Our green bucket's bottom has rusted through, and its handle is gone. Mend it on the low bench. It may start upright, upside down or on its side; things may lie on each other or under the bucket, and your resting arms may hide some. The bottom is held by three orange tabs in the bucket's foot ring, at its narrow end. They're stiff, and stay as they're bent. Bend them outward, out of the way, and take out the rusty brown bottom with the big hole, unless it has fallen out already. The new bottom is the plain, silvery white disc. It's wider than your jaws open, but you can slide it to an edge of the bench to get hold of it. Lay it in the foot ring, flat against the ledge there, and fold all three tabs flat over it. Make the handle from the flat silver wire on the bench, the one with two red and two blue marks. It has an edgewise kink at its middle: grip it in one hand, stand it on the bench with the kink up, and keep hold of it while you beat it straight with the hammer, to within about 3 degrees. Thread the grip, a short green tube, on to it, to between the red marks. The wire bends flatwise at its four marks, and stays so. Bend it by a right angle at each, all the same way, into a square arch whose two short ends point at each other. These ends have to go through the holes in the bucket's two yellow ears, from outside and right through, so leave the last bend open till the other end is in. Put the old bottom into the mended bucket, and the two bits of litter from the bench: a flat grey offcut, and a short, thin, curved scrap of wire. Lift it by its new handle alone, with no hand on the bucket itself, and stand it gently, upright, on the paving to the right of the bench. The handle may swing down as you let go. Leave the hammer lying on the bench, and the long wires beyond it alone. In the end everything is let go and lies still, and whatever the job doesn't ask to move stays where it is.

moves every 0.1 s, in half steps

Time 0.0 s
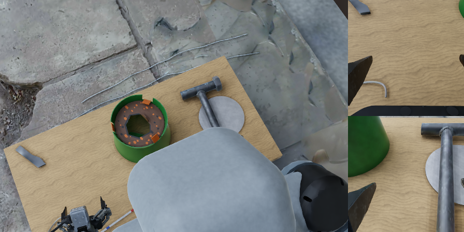C569 R529814352457561566583499555102e612738237 L435818309478560577596498529101e471737168

R502508541495508496484
R504516582489518494484
R504508608491522495473
R502508607491520495481e464580583
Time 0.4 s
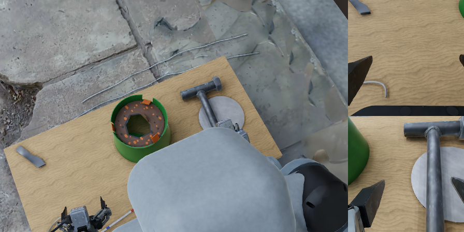C569 R530817364466567565588500547083e606748242 L435818309478560577596498529101e471737168

R501508596493518495473e479564588
R500508583496514494481
R497508556495510496488
R498504540496508499500e499520551
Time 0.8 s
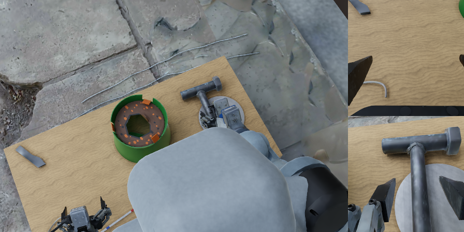C569 R530819380475572565593499537056e600760256 L435818309478560577596498529101e471737168

R501502522e516504538
R499502508
hold
hold
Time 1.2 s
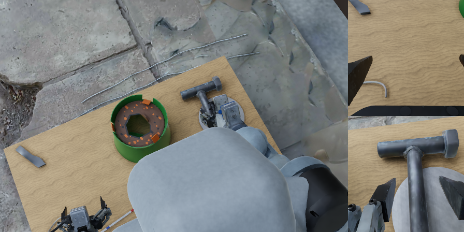C569 R530819382477572565594499535056e601761262 L435818309478560577596498529101e471737168

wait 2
R491524524
R482548549
R482552549e501516568
R485542537e511508564
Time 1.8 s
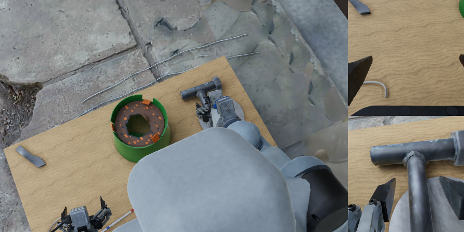C569 R527827390477572565594499534056e600763270 L435818309478560577596498529101e471737168

R492528523
R493518514
R497510508500498500460
R497504501500498500460e510496512
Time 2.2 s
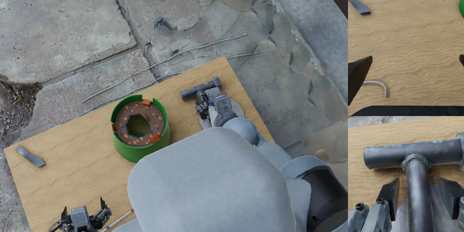C569 R526830393476572565594499535037e601764275 L435818309478560577596498529101e471737168

R501502498500500500460e510496508
R498500499500500500473
R500498500500500500476
R500500500500500500476
R500500500500500500476
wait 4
R500464500
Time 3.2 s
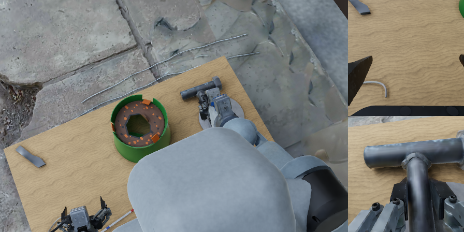C569 R526830392477573564594499535025e603763276 L435818309478560577596498529101e471737168

R500430500
R492414510504490501490
R484410526509480503490e570462559
R484434526508468503490e597440590
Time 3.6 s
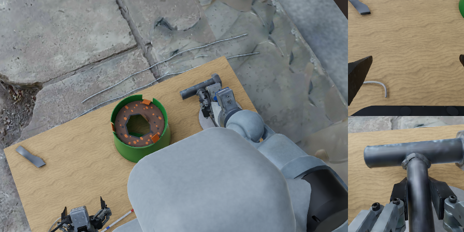C569 R526821391470575559589500545025e611758282 L435818309478560577596498529101e471737168

R479454524508456501490
R473466522508452503490
R477474522506452502490
R479478524506450502490e550416608
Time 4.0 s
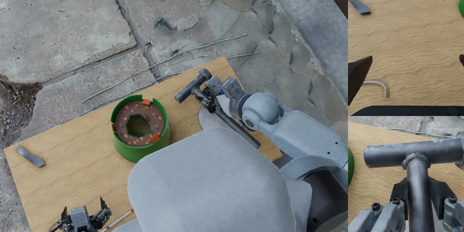C569 R521818392451574545568500573025e625745299 L435818309478560577596498529101e471737168

R478478526507448505490e535422608
R478480526506446502490
R476482525504448501490
R475478529505448504490
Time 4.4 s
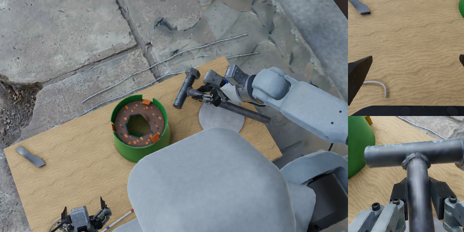C569 R518818393436574522534501594025e627734317 L435818309478560577596498529101e471737168

R475476529507448505490
R476480530505450504490
R471480528503450503490
R469480527502450505490
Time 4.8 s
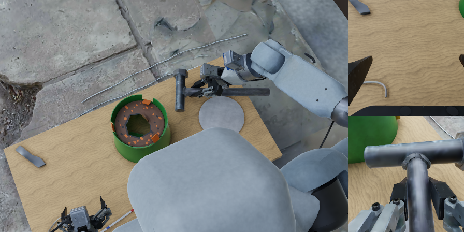C569 R515818395432574496495501600025e618735331 L435818309478560577596498529101e471737168

R468478529504450506490
R473486528505452504490
R472490526503454503490
R479512524501476504490
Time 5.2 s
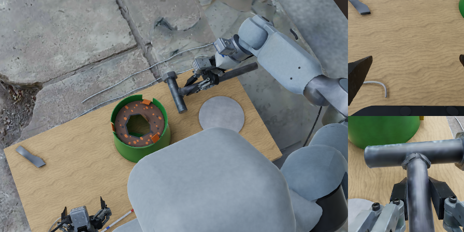C569 R511819397437573474462500593025e602738343 L435818309478560577596498529101e471737168

R484532522501496504490
R496534511
R492520505
R486506510
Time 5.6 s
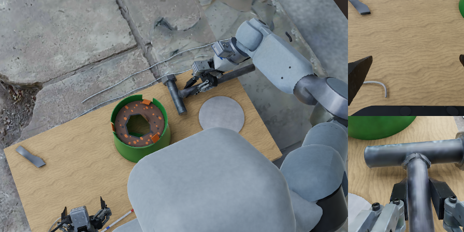C569 R511827398437573473462501592025e597740345 L435818309478560577596498529101e471737168

R487504508e492494510
R488504509e494492511
R488504510
R488502509503500503526
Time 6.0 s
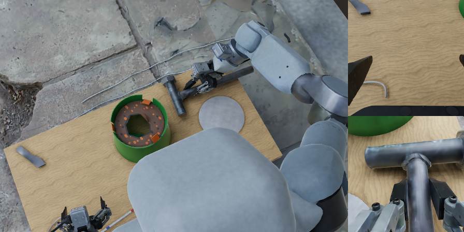C569 R511830398437572473461500592025e595740346 L435818309478560577596498529101e471737168

R489498507501502503526
R492498505502502501522
R496498501500500500507
hold
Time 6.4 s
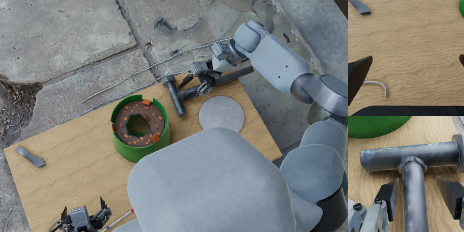C569 R509829399436572474462499592049e595740346 L435818309478560577596498529101e469737169

hold
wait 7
R501456498 L521482537497520501486
R501414496 L541464574495540502486
R500416477499518502500 L544444595499546504475
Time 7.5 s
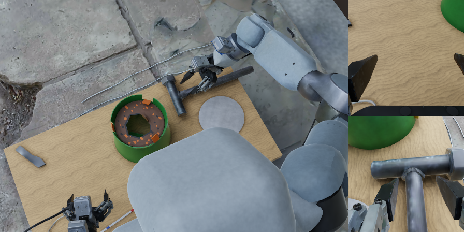C569 R510819399435572477466499594049e602736344 L441815317492562578599499511089e459741172

R497442450495536502500 L547446589501548504481
R501468420489542502500 L541448574498550506477
R499470415490544503500 L535448562496550505485
R500468413491544501500 L532446554498550506483
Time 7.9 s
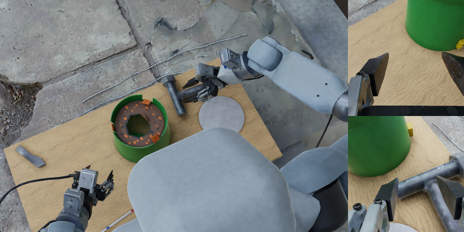C569 R510811388429570496500505600049e622730330 L450805330519565574597501475064e435746185

R498466410489544502500 L529450544498550506488e363488580
R493456414489544502493 L527454537496550505484e366476588
R493450414489544502493 L524456534495552507488
R481446434490546503492 L528458534496550505484
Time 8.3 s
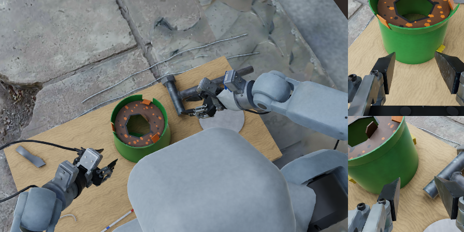C569 R510802375430570517535513593043e634723318 L458795337543568560580502440047e411743203

R474454448489546502495 L529462536496548505488
R471462464489546502500 L539468540496548505481
R467470473489546502500 L545472546496548505486e452496634
R468476482490546505500e472566473 L566482552496546505478e473504645
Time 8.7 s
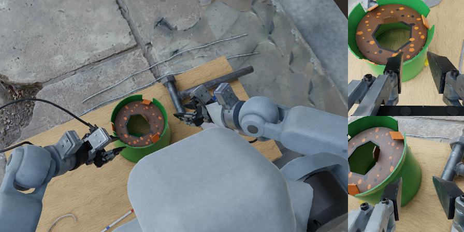C569 R505796370440571536566519573040e633730309 L468789344559571539555501416027e400743227

R467478486490548505500e459574479 L577490558498542506483
R471484487490540503495 L580494550497538503475
R467482486492534505495 L567498545497532503483
R479488493495526502500 L545500535497522503492
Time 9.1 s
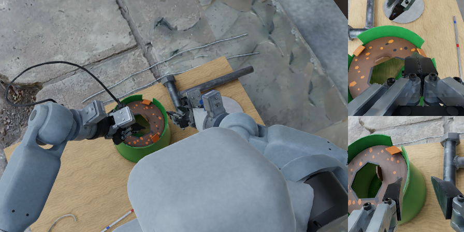C569 R500793368451573548584524549036e624744305 L483788353565573521532500405000e402745253

R483490489495516502500e476522515 L530502524499514502500
R491494495497508501500e494498523 L512502513499506502500
R497498497 L505502504e493488512
Le490488503
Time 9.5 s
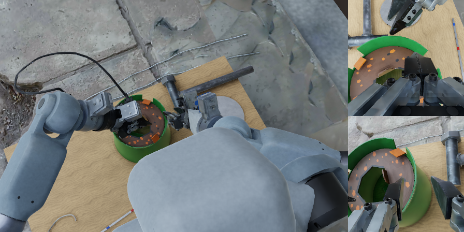C569 R499792368453573549586525544036e621747306 L486788355566573518527500404000e402744259

L498502499
hold
hold
R491514507500502500493
R484526515500502500493
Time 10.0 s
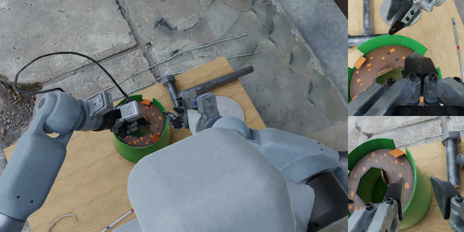C569 R498793368453573550586525544034e621747307 L486788355565573518527499404000e402743259

R481530517500502500495
R486522514e488504521
R488518510499502502491e491498524
R491514512500500500491
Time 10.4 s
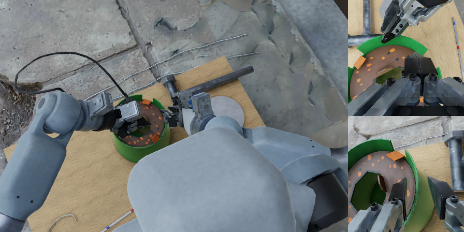C569 R495798371454573550587526543025e617749310 L486788355565574518527499404000e402743259

R493514508498500499493
R491512507
R490512505
R491512507e494498517
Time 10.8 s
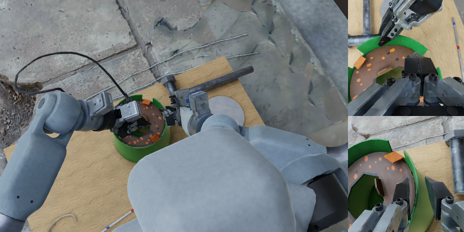C569 R493800373454573550587526543021e616750311 L486788355565574518527499404000e402743259

R494510506e498496518
R499506504501500498479
R498502499500500500479
R498500499500500500488
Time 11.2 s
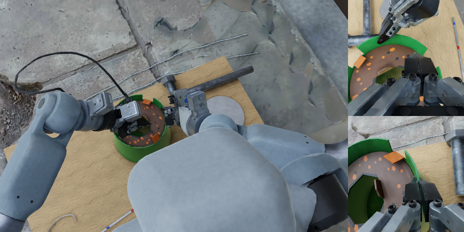C569 R493801373454573550587525543003e615750313 L486788355565574518527499404000e402743259

hold
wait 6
L498538499
L496576501
L498586493
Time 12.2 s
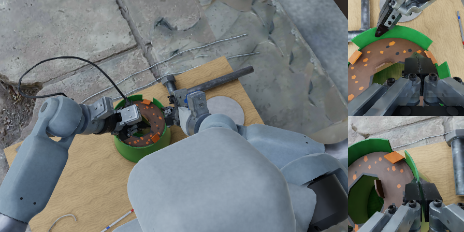C569 R493801373454573550587525543003e615750313 L485797356565574519527500404000e403745258

L500572494
L509536488
Re505492510 L516512480
Re504490512 L520494480
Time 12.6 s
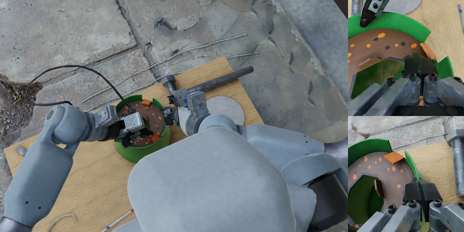C569 R493801373454573550587525543003e615749313 L487803353565574518528499404000e405747256

L521490478
L521492478
L525494473
L527496472
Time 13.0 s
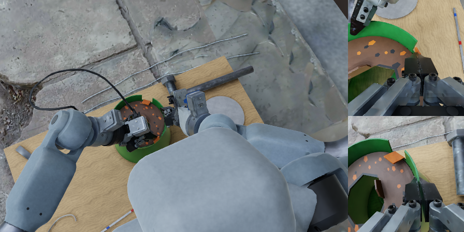C569 R492801373454573550587525543003e615749314 L490802351565574519528500404000e404747254

L525498471
L521498478
L514500486
L503480497496504499500
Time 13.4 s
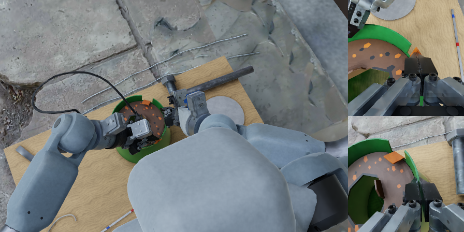C569 R493801373454573550587525543003e616749314 L491801348564574519529500404000e404747253

L494458511
L480466550497502508500
L461486586498500518500
L458498598495500519500
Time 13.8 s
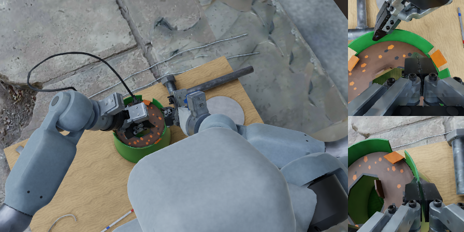C569 R493801373454573550587526543003e616749314 L487796359559579516526499404000e404743265

L456502599495498519500
L463514580496498518500e507456581
L472522560495500513500e505462562
Re504494508 L483542530497500508500
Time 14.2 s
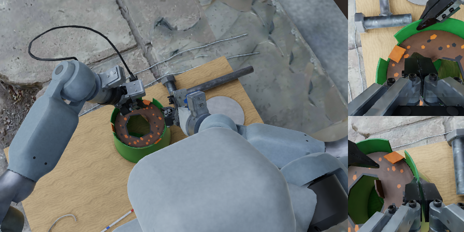C569 R493801373454573550587526543003e616749314 L481798373551585514527500404000e407737280

Re504492508 L493550512
L503536510
L508512520
L508494526e505484527
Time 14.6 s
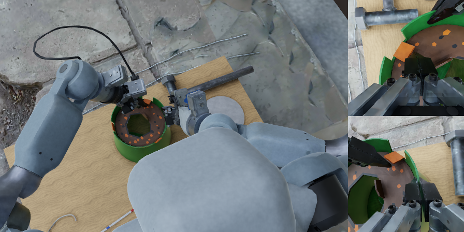C569 R493801374454573550587525542003e616748315 L482803376550585513527499404000e409737283

L506490525e503478527
R498500495 L502492518
R496500492 L500494513
R495500492 L499498508
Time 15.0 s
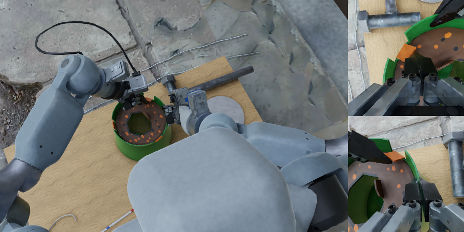C569 R494801374455573551587525542003e616748316 L482803378550585513527498404000e409735286

R495500492 L499498508
R495500492 L499498508
R495500492 L497498508
R495500492 L497498508
R495500492 L497498508
R491500488499496502497 L500496523
R488500485497496503497 L503494539504500499500
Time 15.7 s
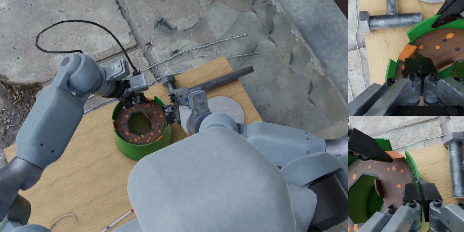C569 R493801374454573551587525542003e616748316 L483802380551585513527499404000e410735287

R489500483 L506492543
R492500487 L504496536
R491500488 L502496524
R488500485 L498496518
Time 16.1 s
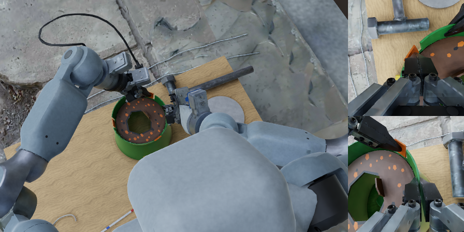C569 R494801375455573551587525542004e616748316 L484802384551585513526498404000e413734291

R489500483497496501527 L493472502
R489500483497496501527 L489450490
R493500491499498502521 L492456482505520508514e471454509
R498500499500500500506 L496476477505542515507e484438533
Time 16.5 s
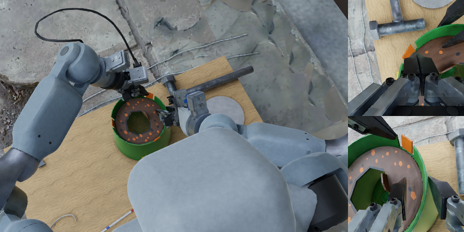C569 R492801372453573549586526544029e617747315 L483795381549587511517502402004e409729291

R526468480499502502500 L493488478505548521507
R550436461497504501500 L488492481505546521500
R566442481488520509491 L493492478506548519506
R569462508479534518491 L492492480506548519506e502436535
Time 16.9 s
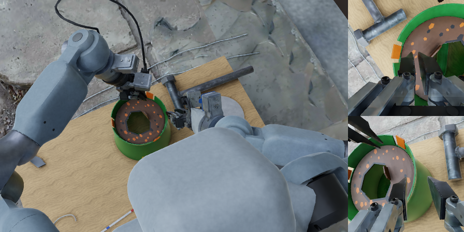C569 R502793367453575548588534533025e625741312 L481793376538592499482506402008e409719298

R568514518476542519489 L494490481506548519509e502430537
R557550514476544519494e517502447 L485490482507548522507
R551584501472542518493e503522437 L489492479506548519510
R548590502472544518500 L496490477506548519507
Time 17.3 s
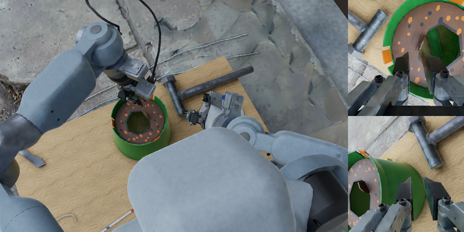C569 R512802369456577547586550498015e628740302 L479791372523597492449506414017e411708304

R542590500470544517494 L496490482505542517509e509434527
R539584499470544517500 L498492482503538514507e508428524
R530570498472544520495 L486496491503526514505
R523562496472544520500 L495498492503518510500
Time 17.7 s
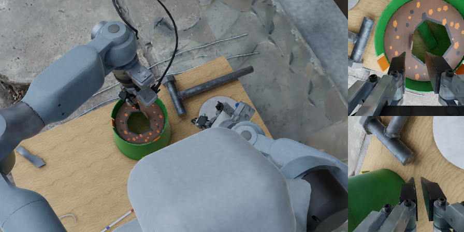C569 R517817368459580543572558461008e625746292 L479790370513599491430502428023e412698308

R515548495477540515491 L498498495501510504500e505460508
R510538495481534512493 Le505454510
R506526494484522509500 L492500504
R507518498489516507500 L495500502
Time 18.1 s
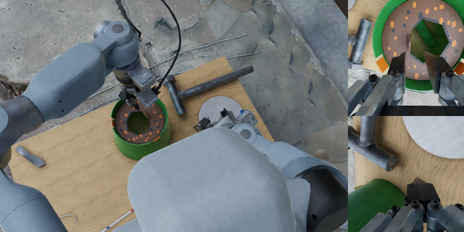C569 R518824366460582541557557440000e621751285 L478790369511599490428501430023e413692310

R506510502495510502500e489510479
R506506502e493506485 Le501482503
R506502502 Le501484503
R504502499
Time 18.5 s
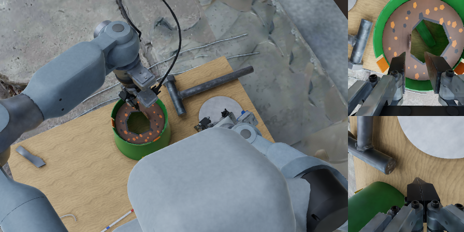C569 R518824366461582541554556438000e619752283 L479790369511599490428501430023e414691310

R504502499
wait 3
L506536500500508500500
L511570500500516500500
L512574491498510499500
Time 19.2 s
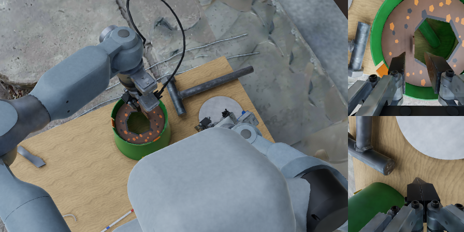C569 R518825366461583541554556438000e619752283 L480798370510599490424502435023e416694311

L507558492
L503536497
L504524495
L503512499500500500476e503496503
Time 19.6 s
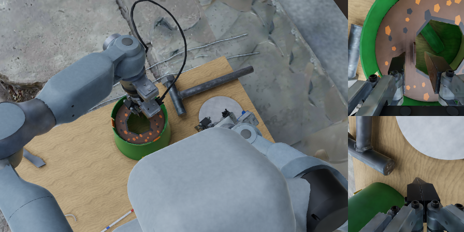C569 R518825366461583541554556438000e619752283 L481804369511599490423502436023e417698312

L501506498500500500476e503492503
L498500499500500500485
hold
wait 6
R506534506 L502470501
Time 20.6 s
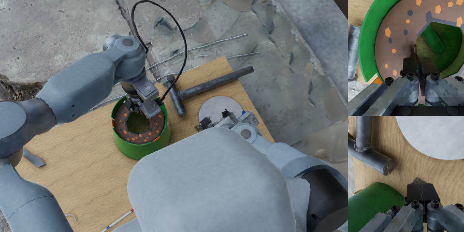C569 R518826367461582541554556438000e619752283 L481804368511599489423501436002e417696312

R511568510503502499500 L502440501
R520554509 L500422506
R518520502 L501422504
R500500500 L500500500
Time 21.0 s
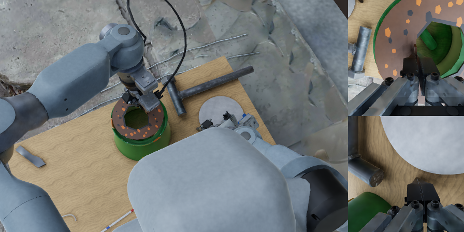C569 R520832368461582542554557438000e618753282 L480792368511599489423501436002e415690311

R500500500 L500500500
R494498498 L497496490
L501484504
L501496503
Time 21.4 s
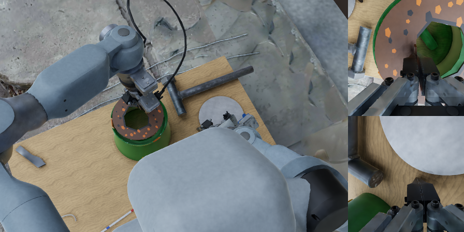C569 R520832368462583542554556438000e618753282 L480792368511599490423502436002e415690311

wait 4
R511502506 L499476502
R520502509 L499454502
R533502516500500500500 L482456491500492500498
R534504517 L464472476500482500498e465460473
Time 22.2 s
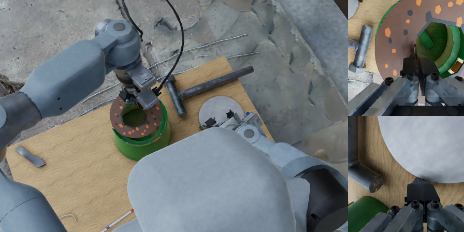C569 R523832369461582541554557438000e620751282 L478786366512599490427502432002e411686308

R543504522 L435480449500472500498e439456446
R548502521 L418478432499470502498
R553502525 L416484421499468502498
R551502525 L425490420500468500498
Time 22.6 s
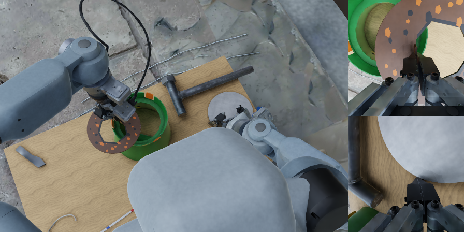C569 R530832373461582541554557438000e623748283 L464782356513599493442501418002e399680295

R553502525 L431510415500466500498
R551502523 L435526415500464500498
R551502523 L442542409498466499498e452508404
R551504523e513486494 L443552409498466499498e457518402
